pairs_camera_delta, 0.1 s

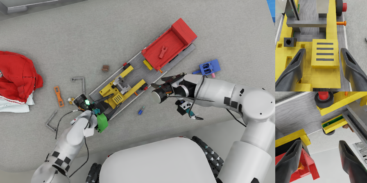R 68 -25 921, -51 -11 85, -79 46 -42, 40. L -75 30 961, 67 -54 50, 65 75 -6, 38. Camera 1023, 1 -9 -100

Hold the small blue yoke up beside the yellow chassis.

R: position x=+36 y=+13 z=+31 rotation rx=+1.5 ry=+3.6 rz=+1.7 grip=+1 | L: position x=+0 y=+0 z=+0 rotation rx=+0.1 ry=+0.0 rz=+0.0 grip=-1
